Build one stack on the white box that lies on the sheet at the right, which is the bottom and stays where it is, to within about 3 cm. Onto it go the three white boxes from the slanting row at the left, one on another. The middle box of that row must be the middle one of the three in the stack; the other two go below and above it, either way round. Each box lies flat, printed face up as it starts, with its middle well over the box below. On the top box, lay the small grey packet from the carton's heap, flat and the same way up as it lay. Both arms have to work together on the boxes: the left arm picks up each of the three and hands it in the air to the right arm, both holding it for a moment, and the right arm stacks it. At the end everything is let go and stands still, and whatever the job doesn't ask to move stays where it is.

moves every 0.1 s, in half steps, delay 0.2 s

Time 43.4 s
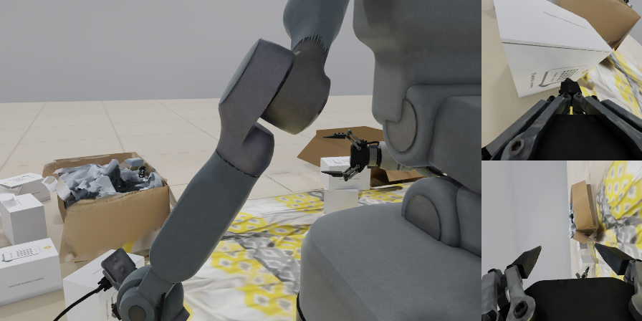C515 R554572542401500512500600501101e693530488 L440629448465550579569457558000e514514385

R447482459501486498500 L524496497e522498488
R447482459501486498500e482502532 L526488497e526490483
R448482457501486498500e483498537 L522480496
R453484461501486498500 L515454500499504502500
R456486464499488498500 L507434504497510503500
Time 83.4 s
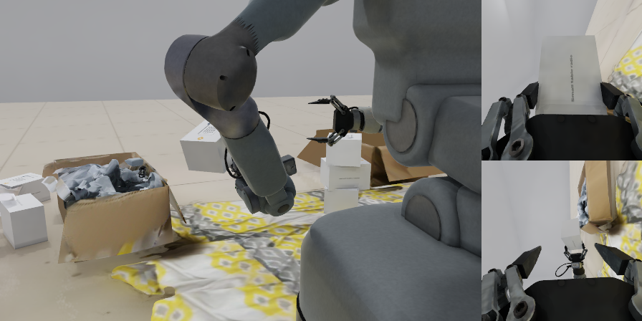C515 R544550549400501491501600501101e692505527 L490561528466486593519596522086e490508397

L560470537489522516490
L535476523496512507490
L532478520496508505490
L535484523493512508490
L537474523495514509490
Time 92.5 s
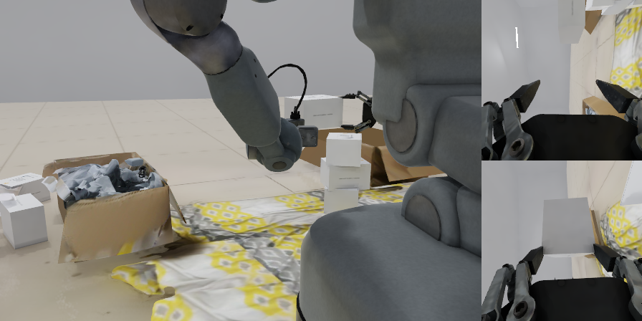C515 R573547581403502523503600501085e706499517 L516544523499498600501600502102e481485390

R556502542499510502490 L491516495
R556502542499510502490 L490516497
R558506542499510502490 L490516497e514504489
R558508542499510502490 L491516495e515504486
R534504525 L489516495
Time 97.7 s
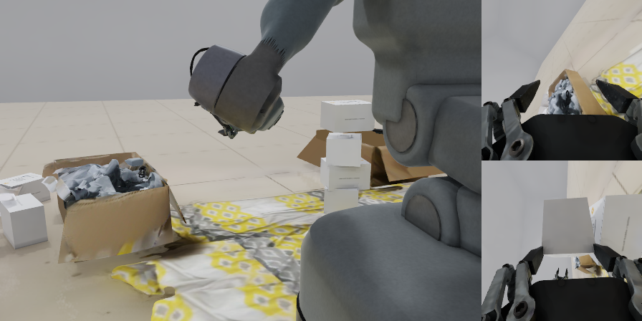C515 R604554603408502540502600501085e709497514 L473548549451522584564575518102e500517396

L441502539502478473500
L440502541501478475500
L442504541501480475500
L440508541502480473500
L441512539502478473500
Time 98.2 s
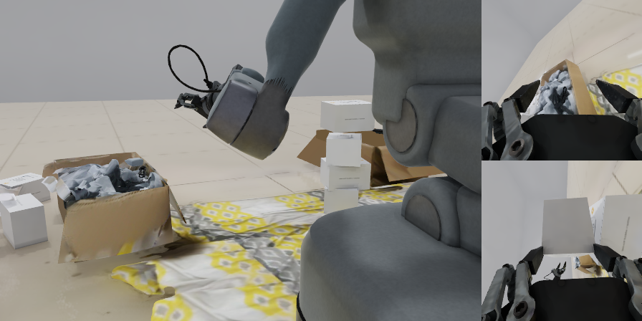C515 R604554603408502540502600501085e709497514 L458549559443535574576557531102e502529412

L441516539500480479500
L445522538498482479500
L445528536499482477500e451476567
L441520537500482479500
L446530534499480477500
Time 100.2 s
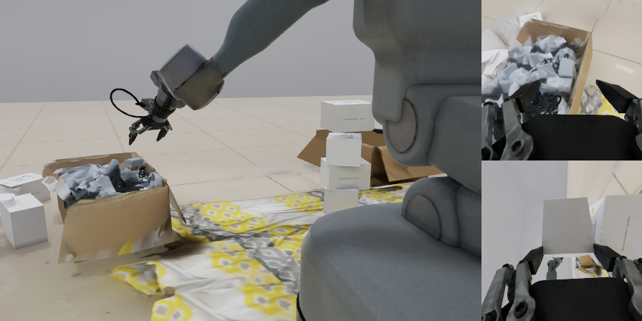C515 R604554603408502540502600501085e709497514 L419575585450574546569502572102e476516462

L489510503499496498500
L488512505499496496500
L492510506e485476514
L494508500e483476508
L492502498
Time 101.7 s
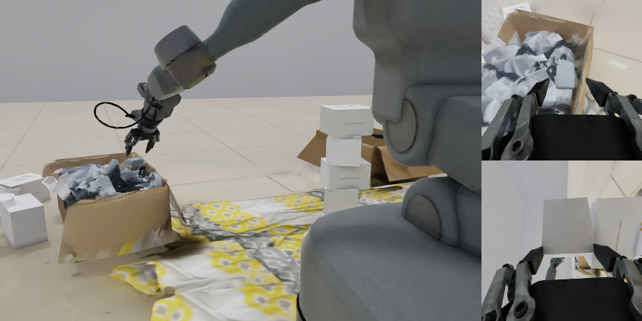C515 R604559604409501541502600501085e707500515 L410585593457576548574499567070e473506473

R499516498 L483532509
R499512498498500499517 L484522506
R499512498498500499517 L486516504
R499510498500500500514e495494509 L491508502499500502460
R501512496e497494510 L496504499499500502460
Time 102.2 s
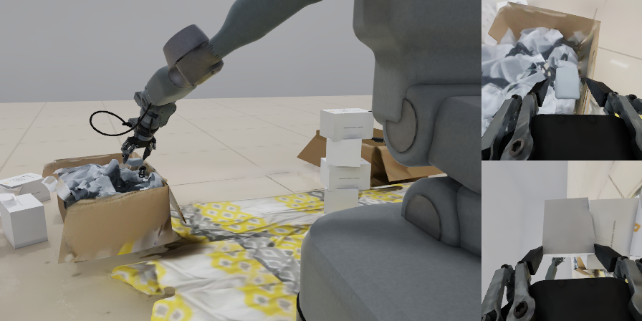C515 R604561605409501541501600501092e705502516 L407592596457577548574500567070e476505482

R499514496 L498500499500500500460
R501514498 L498500499500500500475
R501512498 L499500498499500502476
R499512496 L499502498499500502477
R499512496 L500502500500500500477
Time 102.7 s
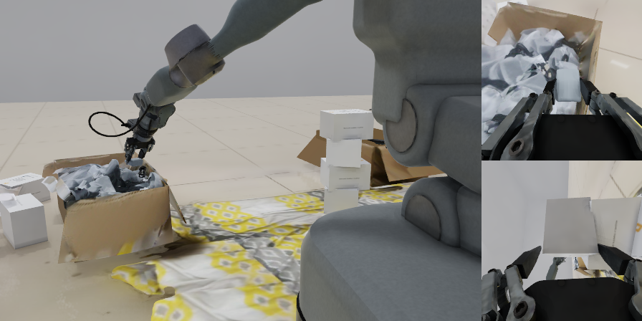C515 R604561605409500541500600502101e705501517 L406593597457576548574500567039e476505483

R499512496
R501512496
R511512493
R520512487
R535514481
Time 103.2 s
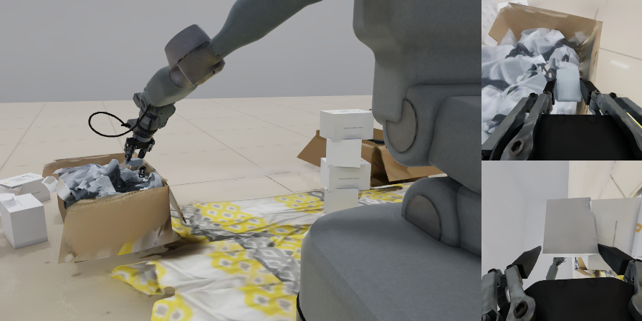C515 R604561605409499541500600502101e705501516 L406593597457576548574500567039e476505483

R539516474 Le492488500
R546516472 L501488498e487484494
R548516471 L499478496
R548518473 L502454499
R541516475 L509442498
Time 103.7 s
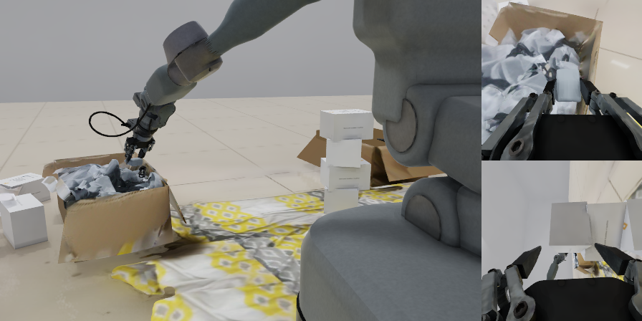C515 R613560601409499542500600502101e709498514 L406592596457576548574500567039e475504482

R531516480 L508446500
R517516486 L512458502
R505516491 L511466499
R502514492 L506466500e481476486
R502514492e500490508 L504472501e482472490
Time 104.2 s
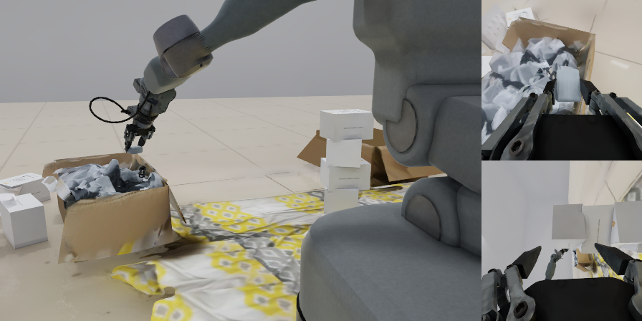C515 R621561598409499542500600502101e712496511 L407581595457576548574500567039e470501476

R502516494e499490510 L500476500
R499512496 L504482501
R501512496 L502482501
R501512496 L502482501
R501510496 L502480501
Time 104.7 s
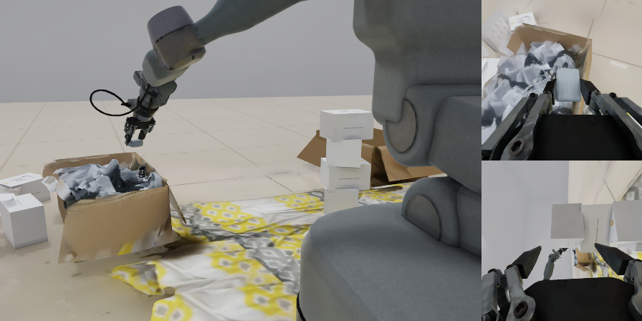C515 R621561597409500541500600502101e712495512 L408576594457576548574500567039e467497474

R501510496 L502484501e488478497
R501512496 L501490502e490480499
R502512499 L498494499
R501512498
R501512496
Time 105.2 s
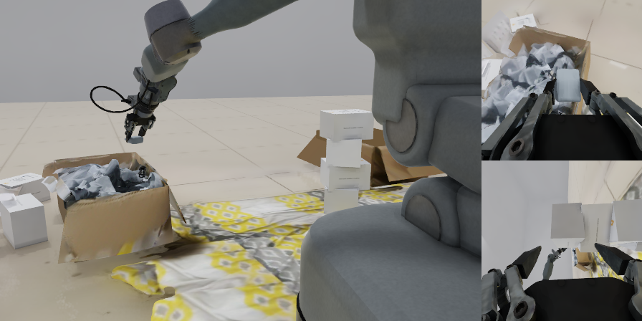C515 R621561597409500541500600501101e712495512 L408573594457576548574500567039e466494473

R501510496
R501510496
R501512496
R501512498
R501512496
R501512496
R501512496
R501512496
R501512496
R501508498
R501506498
R500504500
hold
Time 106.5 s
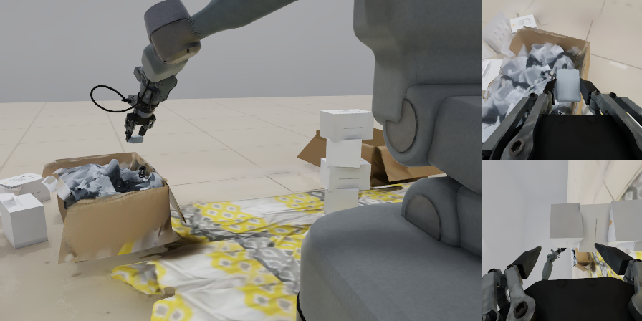C515 R621562597409500541501600501101e712495512 L408573594457576548574500567039e466494473

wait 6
L541496531502504499490e506502514
L658482608506518493490e521504550
L825452691510540486490e542502596
L752458642509532490490e533500570
L817430628511540493490e543488586
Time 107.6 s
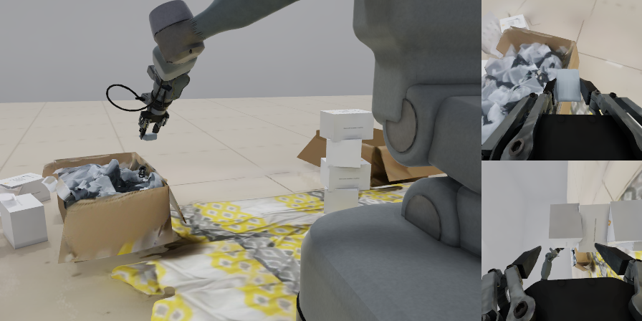C515 R621562597409501541501600501101e712495512 L428571607462577552579497562039e468494478

L696454565502524499490e528488554
L877410587506552493490e559478597
L721442535502528499490e536478561
L864406517507552498490e566462593
L710448487501528504490e541470558
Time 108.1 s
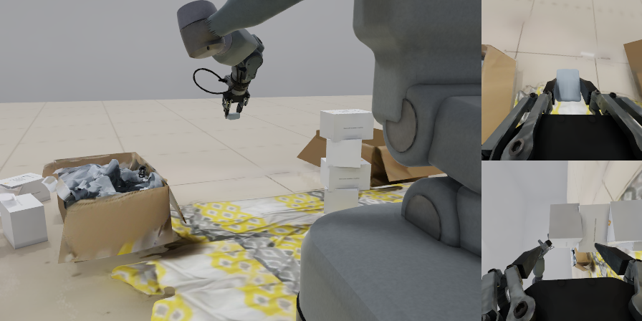C515 R621562597409501541501600501101e712495512 L500556632485575564593489535039e479491499

L819424453501550504490e570454581
L802434396497550518490e581434585
L741446419501544511490e565454563
L643472419500530513490e545462538
L580490434498516514490e534466527
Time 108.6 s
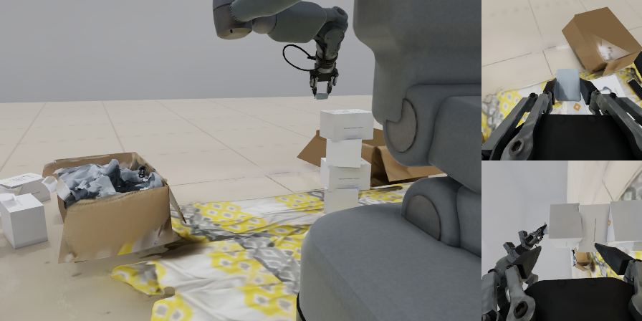C515 R621562597409501541501600501101e712495512 L575539621507575565600494497039e495480518

L578486456501518504490e527480521
L510496495
L495500503
hold
hold
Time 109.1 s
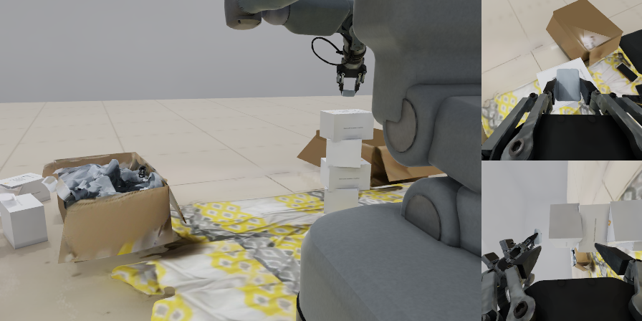C515 R621562597409501541501600501101e712495512 L590537610509576564599500486039e501475523

L502518507
L502536513
L501548511
L500546508
L501538504
L501534502
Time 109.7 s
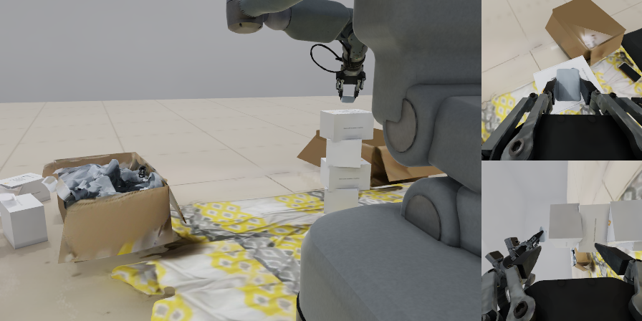C515 R621562597409501541501600501101e712495512 L590543612509576564599500485039e502478523

L502524501
L500518500
L502510501
L502504501
L502502501500500500535
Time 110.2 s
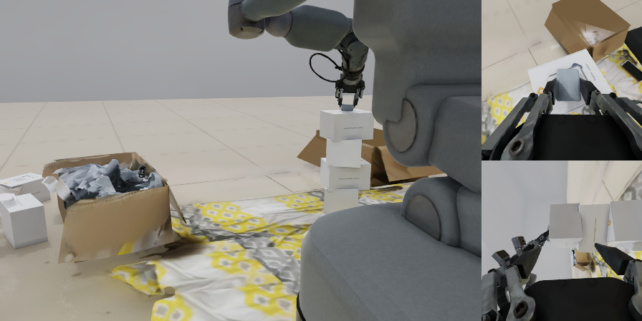C515 R621562597409501541501600501101e712495512 L590549613509576564599500486039e503481523

L502500501500500500535
L502500501500500500528
L500500500500500500510
hold
hold
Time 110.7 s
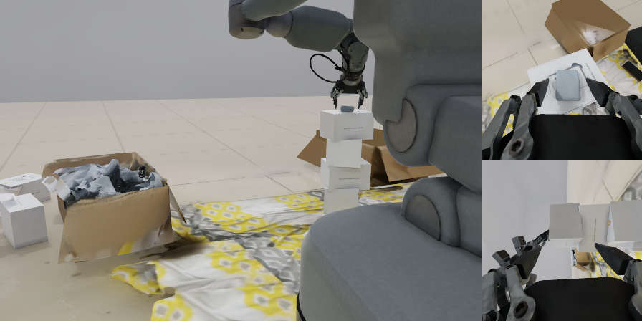C515 R621562597409501541501600501101e712495512 L590550613509576564599500486072e503481523

hold
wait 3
L499490496500500500528
L499480489500500500528
L499458483500500500519
L500442479500500500505
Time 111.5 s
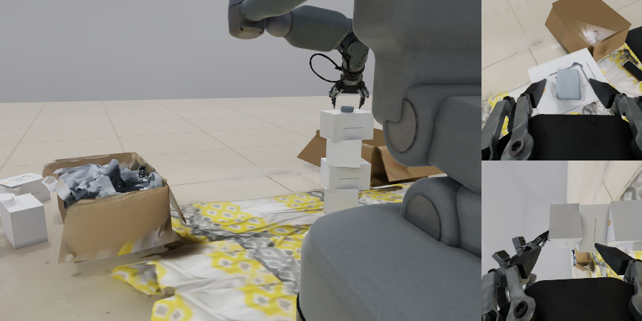C515 R621562597409501541501600501101e712495512 L590549612509576564599500486089e502480523

L501428477
L502422473
L502418473e482446499
L502416473e484440499
L498448487
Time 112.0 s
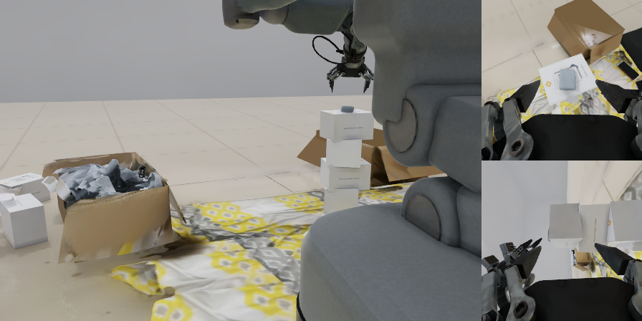C515 R621562597409501541501600501101e712495512 L589534606508577563599500487101e499474522

L501482496
hold
hold
hold
hold
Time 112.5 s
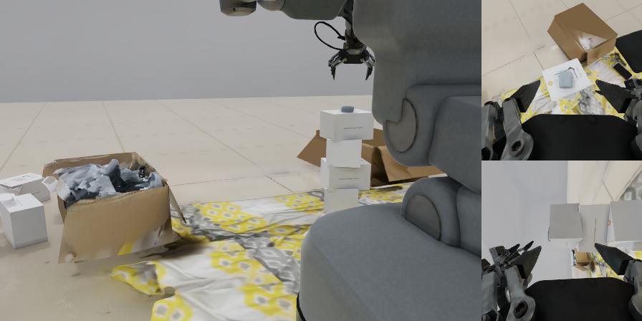C515 R621562597409501541501600501101e712495512 L589526603509576564599500486101e497467522

hold
hold
hold
hold
hold
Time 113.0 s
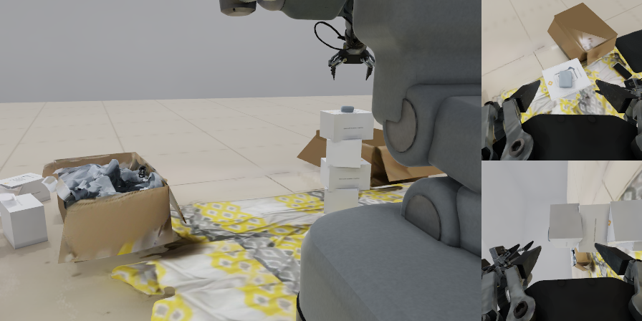C515 R621562597409501541501600501101e712495512 L589526603509576564599500486101e497467522

hold
hold
hold
hold
hold
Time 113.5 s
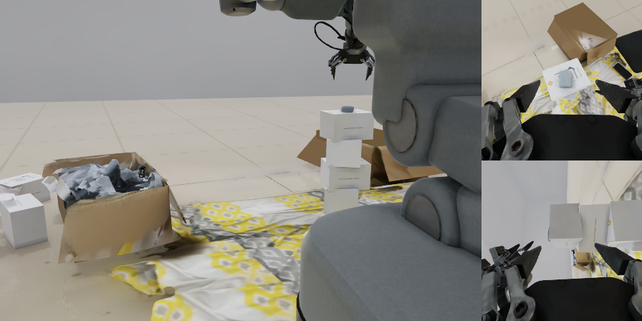C515 R621562597409501541501600501101e712495512 L589526603509576564599500486101e497467522

done
